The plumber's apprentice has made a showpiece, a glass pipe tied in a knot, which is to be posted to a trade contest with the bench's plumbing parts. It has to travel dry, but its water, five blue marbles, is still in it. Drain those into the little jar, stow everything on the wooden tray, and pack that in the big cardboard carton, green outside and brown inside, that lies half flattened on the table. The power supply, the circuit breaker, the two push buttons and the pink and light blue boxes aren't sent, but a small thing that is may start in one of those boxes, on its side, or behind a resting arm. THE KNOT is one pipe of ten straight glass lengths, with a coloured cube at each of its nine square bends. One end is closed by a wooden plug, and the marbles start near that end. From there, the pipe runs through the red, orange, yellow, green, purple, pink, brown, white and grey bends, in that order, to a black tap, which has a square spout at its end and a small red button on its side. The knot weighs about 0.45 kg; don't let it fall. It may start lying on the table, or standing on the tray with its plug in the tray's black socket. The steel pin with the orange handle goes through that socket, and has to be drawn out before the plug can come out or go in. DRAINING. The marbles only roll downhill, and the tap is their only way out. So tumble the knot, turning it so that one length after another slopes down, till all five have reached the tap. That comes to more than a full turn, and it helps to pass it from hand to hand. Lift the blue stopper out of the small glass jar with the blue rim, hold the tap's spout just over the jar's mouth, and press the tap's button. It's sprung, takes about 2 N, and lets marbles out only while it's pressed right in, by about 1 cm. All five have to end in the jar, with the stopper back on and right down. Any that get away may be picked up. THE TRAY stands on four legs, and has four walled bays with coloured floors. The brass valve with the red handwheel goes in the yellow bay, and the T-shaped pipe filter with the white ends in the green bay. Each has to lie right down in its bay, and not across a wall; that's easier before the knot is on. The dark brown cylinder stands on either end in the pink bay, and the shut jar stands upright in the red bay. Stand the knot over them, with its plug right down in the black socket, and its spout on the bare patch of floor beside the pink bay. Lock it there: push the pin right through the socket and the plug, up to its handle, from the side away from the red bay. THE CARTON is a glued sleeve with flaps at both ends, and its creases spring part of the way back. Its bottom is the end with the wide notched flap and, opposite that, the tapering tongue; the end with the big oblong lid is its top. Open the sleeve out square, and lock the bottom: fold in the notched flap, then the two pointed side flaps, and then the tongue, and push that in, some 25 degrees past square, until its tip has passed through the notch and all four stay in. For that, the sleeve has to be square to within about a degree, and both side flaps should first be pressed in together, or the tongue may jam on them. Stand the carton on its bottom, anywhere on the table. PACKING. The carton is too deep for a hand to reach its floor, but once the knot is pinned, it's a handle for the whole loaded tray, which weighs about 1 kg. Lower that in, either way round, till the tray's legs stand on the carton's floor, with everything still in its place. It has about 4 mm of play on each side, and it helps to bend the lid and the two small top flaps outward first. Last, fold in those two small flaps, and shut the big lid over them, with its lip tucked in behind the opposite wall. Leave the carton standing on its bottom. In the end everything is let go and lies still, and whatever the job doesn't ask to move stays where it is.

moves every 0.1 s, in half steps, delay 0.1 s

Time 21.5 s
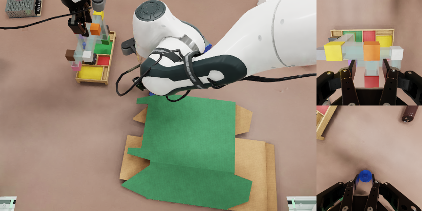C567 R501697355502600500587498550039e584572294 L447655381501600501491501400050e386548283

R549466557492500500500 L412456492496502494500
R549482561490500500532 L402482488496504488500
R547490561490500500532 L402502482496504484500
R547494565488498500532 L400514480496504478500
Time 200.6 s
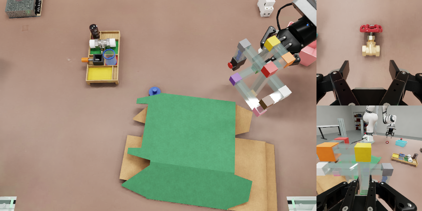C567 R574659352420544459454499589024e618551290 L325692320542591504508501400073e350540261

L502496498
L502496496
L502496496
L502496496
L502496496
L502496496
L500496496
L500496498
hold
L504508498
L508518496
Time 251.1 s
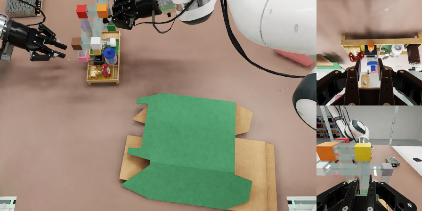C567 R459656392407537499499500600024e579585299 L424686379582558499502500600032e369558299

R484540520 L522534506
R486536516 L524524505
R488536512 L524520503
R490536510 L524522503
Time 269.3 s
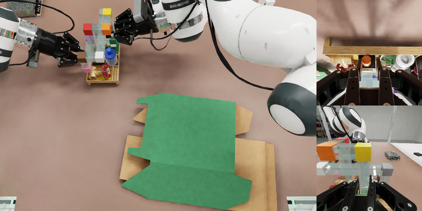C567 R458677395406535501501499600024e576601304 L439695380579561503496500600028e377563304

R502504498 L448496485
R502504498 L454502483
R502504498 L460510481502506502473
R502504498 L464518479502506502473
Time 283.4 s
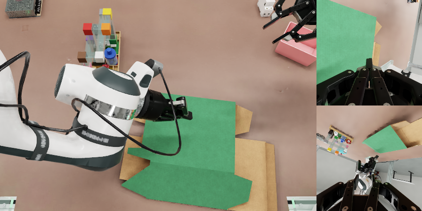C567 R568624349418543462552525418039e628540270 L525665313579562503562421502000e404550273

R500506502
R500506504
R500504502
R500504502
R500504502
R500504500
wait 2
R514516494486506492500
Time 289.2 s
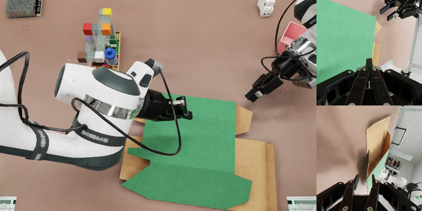C567 R575689336429543445492417446039e609565303 L525665313579562503562421502000e404550274

R441538453
R445536453
R455528461506498502500
R467522469506498502500
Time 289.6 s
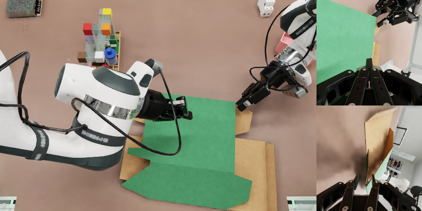C567 R566694329430544444491417446039e606565302 L525665313579562503562421502000e404550274

R474516477506498504500
R478514484506498504500
R482512488506498504500
R484512488506498502500
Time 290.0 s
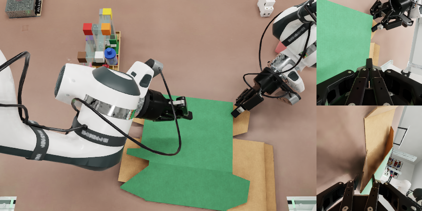C567 R562696326429544444491417445039e604565301 L525665313579562503562421502000e404550274

R484512488
R484512486504498502500
R484512486504498504500
R484512488504498504500
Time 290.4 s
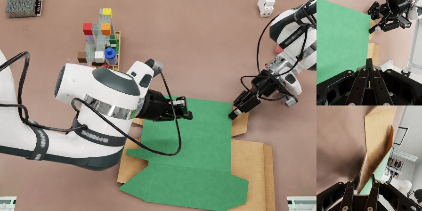C567 R560697325429544445491417446039e603565301 L525665313579562503562421502000e404550274

R490510492506498504500
R494510496506498502500
R498508498506496502500
R498506498506496502500
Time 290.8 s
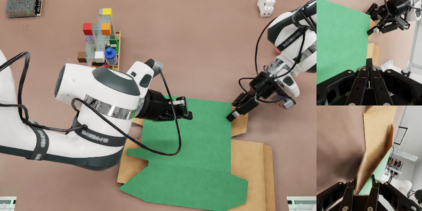C567 R559698324429544445491417445039e603565301 L525665313579562503562421502000e404550274

R498506498506496502460
R498506498504496502460
R498504498504498502461
R500504498504498502474
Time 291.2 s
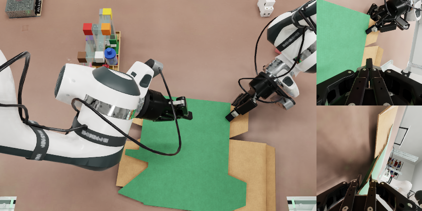C567 R559698324429544445492417445025e603565301 L525666313579562503562421502000e404550274

R502506500504498502475
R502508500504498502475
R504508502
R504508502
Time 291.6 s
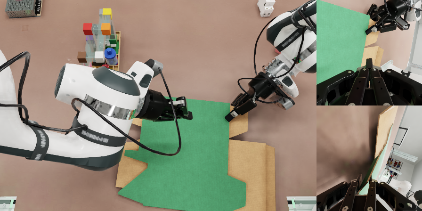C567 R558698324429543445493417445024e603565300 L525666313579562503562421502000e404550274

R504508502
R506508502
R506508502
R506508502
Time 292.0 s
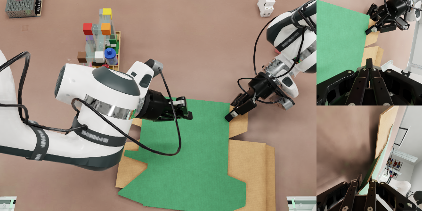C567 R558698324429543445493417444024e603565301 L525666313579562503562421502000e404550274

R506508502
R506508502
R504508502
R504508502
R504508502
R504508502
R504508502
R504508502
R504508502
R504506502
R504506502
R502506502
R502506502
R502506502
R502506502
R502506502
R502506502
R502506502
R504502508504498498490
R504498512508498496490
R507492528516496496490
R509486544526496495490
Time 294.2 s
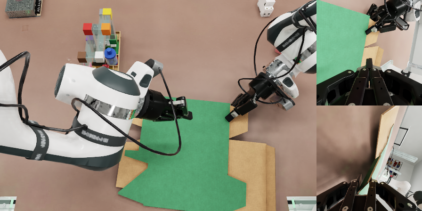C567 R559698324429544445493418443025e603564300 L525665313579562503562421502000e404550274

R517478566538494495490
R522470582548492493473
R532468589556490491472
R542468589560490491470
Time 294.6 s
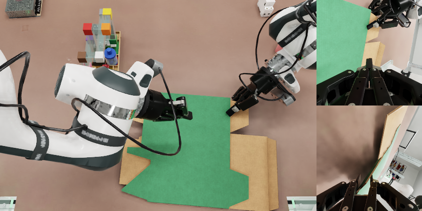C567 R560696332430552451494428431031e605561298 L525665313579562503562421502000e404550274

R552474579562490491468
R564482571564490489466
R579490564566488489464
R591498560570486490462
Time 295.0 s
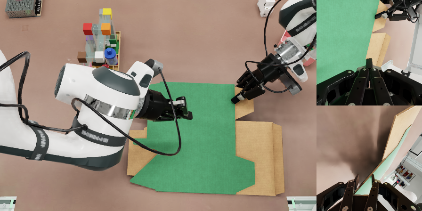C567 R566692342432564465495447415042e609555292 L525665313579562503562421502000e404550274

R595494544566486491460
R595490530564486495460
R596486514560486497460
R596490514562484497460
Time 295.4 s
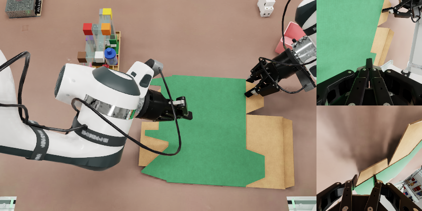C567 R582695349439577484499479402029e613550287 L525665313579562503562421502000e404550274

R550470489532496509470
R518456482518502514484
R502448486514506518493
R496448488512508520500
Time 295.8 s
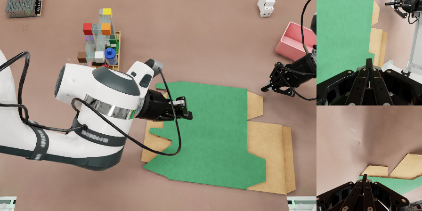C567 R595698349444582494507498400000e616548284 L525665313579562503562421502000e404550274

R492448490508510520500
R484448490504510522500
R480448492502512522500
R478448494502512522500
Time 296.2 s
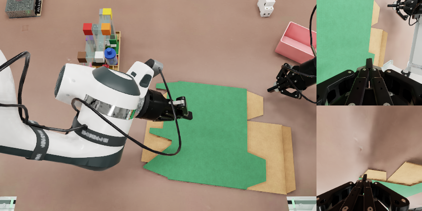C567 R599697349443582499510505401000e619546282 L525665313579562503562421502000e404550274

R478450494502512522500
R478450494502512522500
R478450494502512522500
R472450493500512522500
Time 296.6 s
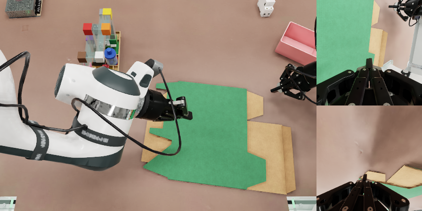C567 R602697348443582501510509401000e620546282 L525665313579562503562421502000e404550274

R468450495498512522500
R462448497496512522500
R460450499496514522500
R460450499494514522500
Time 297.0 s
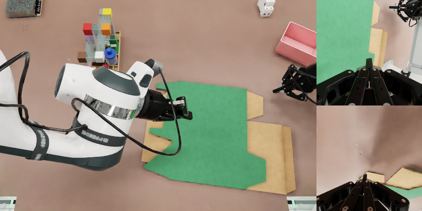C567 R603697348443582502511510401000e621545281 L525665313579562503562421502000e404550274

R460450497494514522500
R462454497494512520500
R470460497494510516500
R480474498496506510500
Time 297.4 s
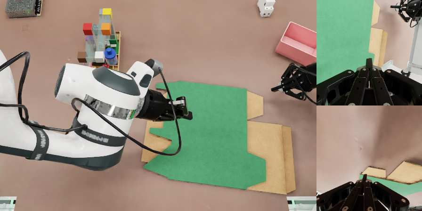C567 R599693348438578504506509401000e622544279 L525665313579562503562421502000e404550274

R490488498498504506500
hold
R502508500
R504510502
